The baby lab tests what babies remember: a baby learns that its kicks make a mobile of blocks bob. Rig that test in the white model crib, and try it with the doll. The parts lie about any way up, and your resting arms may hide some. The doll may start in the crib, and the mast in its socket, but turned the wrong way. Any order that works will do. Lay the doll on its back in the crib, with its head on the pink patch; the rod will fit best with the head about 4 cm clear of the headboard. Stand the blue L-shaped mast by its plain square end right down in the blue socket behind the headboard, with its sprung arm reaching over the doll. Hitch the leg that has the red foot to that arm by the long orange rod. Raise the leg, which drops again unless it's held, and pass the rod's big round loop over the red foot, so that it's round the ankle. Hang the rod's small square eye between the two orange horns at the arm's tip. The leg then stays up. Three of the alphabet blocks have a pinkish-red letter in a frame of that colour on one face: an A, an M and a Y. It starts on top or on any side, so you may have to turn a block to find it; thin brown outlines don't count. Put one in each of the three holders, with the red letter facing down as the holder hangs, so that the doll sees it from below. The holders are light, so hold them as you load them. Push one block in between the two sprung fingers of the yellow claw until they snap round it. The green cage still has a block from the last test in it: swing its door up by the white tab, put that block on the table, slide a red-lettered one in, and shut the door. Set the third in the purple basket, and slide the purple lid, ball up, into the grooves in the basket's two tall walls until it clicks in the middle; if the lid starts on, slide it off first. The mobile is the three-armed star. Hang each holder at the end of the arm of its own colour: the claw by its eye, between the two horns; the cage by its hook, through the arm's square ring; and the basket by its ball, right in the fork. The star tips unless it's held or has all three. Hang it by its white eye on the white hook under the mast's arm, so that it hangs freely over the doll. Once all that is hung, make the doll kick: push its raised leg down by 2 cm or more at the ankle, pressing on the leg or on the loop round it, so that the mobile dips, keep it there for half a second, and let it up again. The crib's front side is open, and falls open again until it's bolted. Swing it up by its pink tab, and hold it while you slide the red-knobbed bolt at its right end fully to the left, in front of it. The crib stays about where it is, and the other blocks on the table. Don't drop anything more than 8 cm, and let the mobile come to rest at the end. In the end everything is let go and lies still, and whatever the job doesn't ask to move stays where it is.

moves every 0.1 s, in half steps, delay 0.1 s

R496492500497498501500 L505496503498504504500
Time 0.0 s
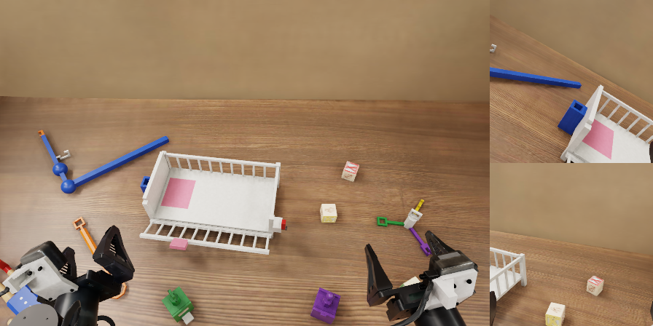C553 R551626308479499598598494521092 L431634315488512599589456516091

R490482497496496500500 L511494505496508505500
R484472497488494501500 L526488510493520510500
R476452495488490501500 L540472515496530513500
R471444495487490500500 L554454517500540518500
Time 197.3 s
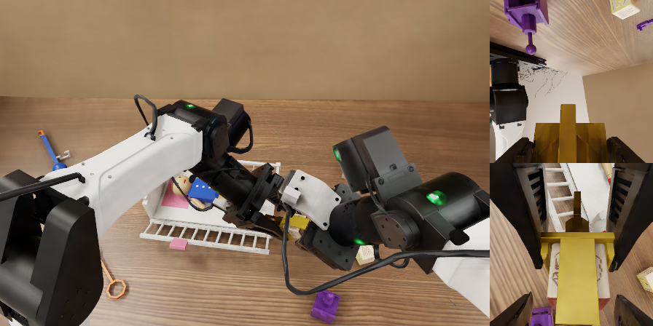C553 R519628312460586531549491587049 L514632317575554463551489586039

R503464504507496503500
R497476505505496504500
R498480504505498504500
R496478505505498504500
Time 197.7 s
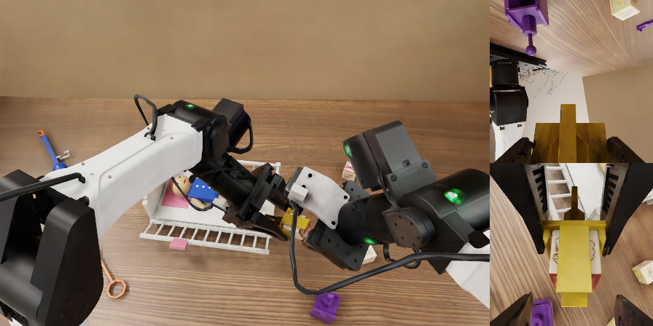C553 R520626312460586532549490587049 L514632317575555463551489585039

R496478505505498504500
R496482503505498504500
R497488501
R498494499
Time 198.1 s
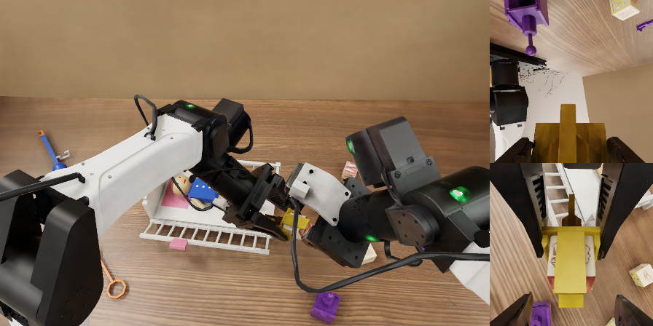C553 R519624313459585534548489587049 L514632317575555463551488585039

hold
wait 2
L492508498497496505490
L485516495495490511490
L463528480496486518490
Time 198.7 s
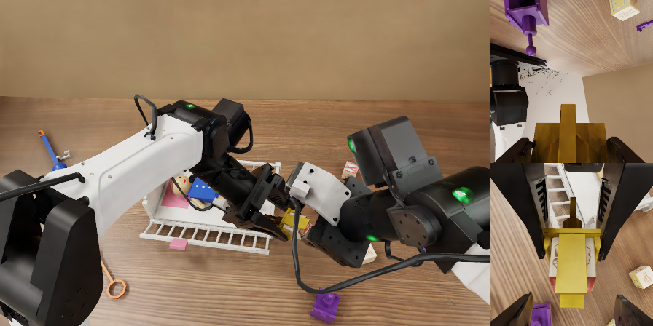C553 R519623313458584534548489587049 L514633317575555463550488586039

L444538468494482526490
L429540463498484528490
L421542466504488529490
L438538477505492522490
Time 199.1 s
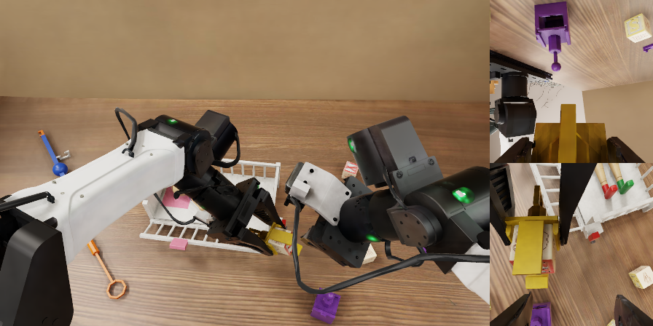C553 R519623313458584534548489587049 L504636311571563468546493589039

L437538474507498521490
L432542467509504522490
L437538469508504520490
L434538466508508520490
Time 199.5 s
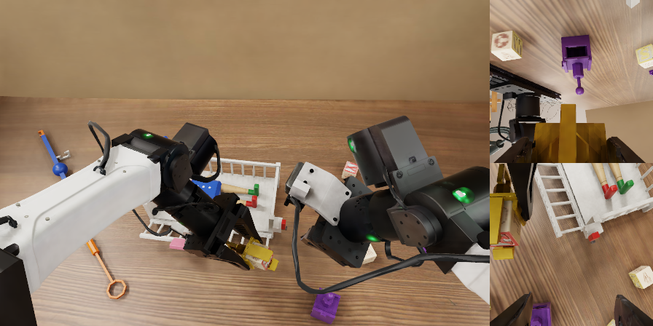C553 R519623313458584534548489587049 L495640307565571473546492588039

L426540460508510520490
L433538463506510519490
L432536462506512519490
L427540458506514521490
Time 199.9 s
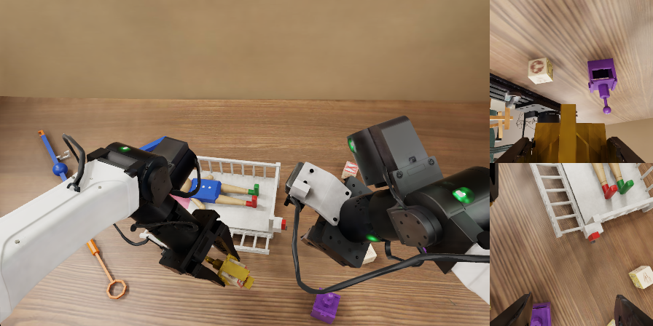C553 R519623313458584534548489587049 L486643301558577473551491586039

L432538461502512519490
L431538460502514519490
L426540455501516521490
L432540456500516518490
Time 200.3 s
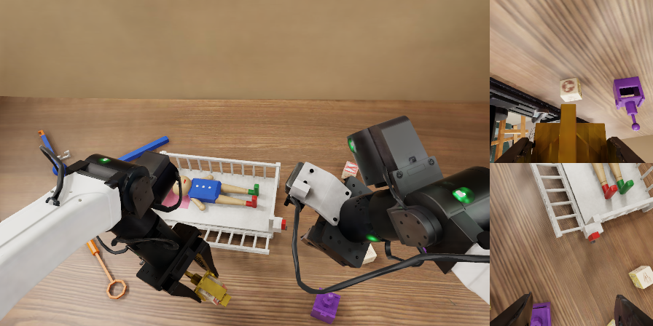C553 R519623313458584534548489587049 L476646295551581471556494583039

L440554460498518519490
L445568458493518519490
L456560463491514518490
L467564477495512515490
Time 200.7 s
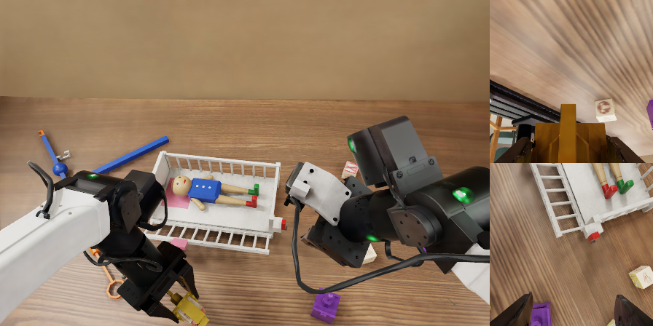C553 R519623313458584534548489587049 L468653289542585468563498578039

L476572490497510514490
L478578490495508515490
L480574486492506516490
L483552485491504514490
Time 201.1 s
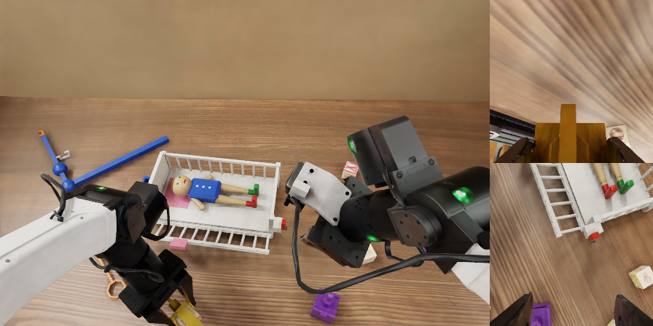C553 R519623313458584534548489587049 L467662291538587470565498576039

L484548483492504512490
L487548485493504510490
L489544481491502509490
L488540479489502508490
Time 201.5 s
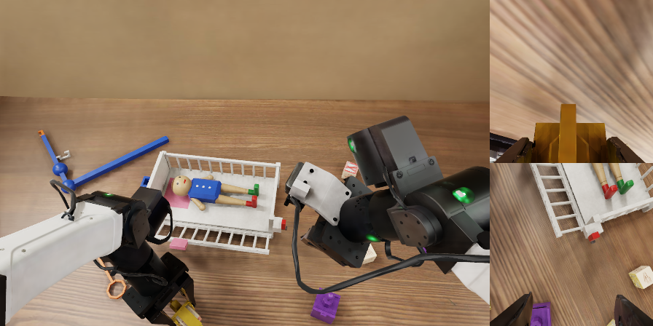C553 R519623313458584534548489587049 L466666292537588470566498575039

L490538480492502507490
L489538481492502507490
L491538482492502507490
L492536485492502507490
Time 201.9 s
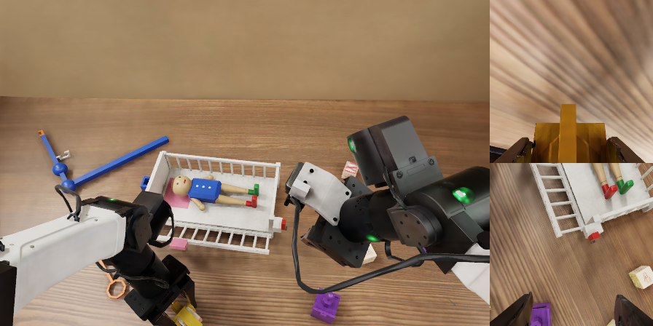C553 R519623313458584534548489587049 L466669292537589472566497575039

L490536484492502507490
L490530480490502506490
L491526478489502508490
L491524478490502506490
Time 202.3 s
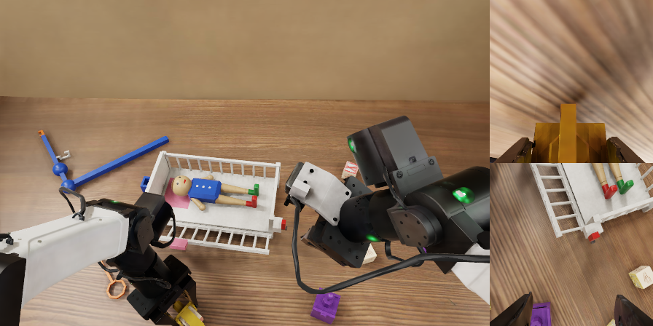C553 R519623313458584534548489587049 L466671293537589472566496575039

L490522480490502506490
L490522480490502506490
L490522480490502506490
L491516482493502505490
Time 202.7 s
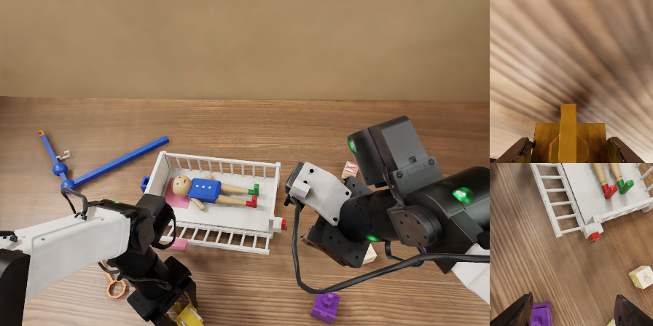C553 R519623313458584534548489587049 L466672291535588469566500575039

L494510490
L497504496
hold
hold
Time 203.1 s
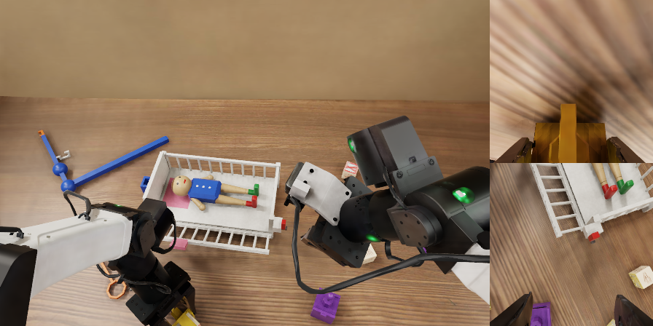C553 R519623313458584534548489587049 L465673291534588468567501575039

L499504497499500502530
L500504496499500502530
L500502496499500502519
hold
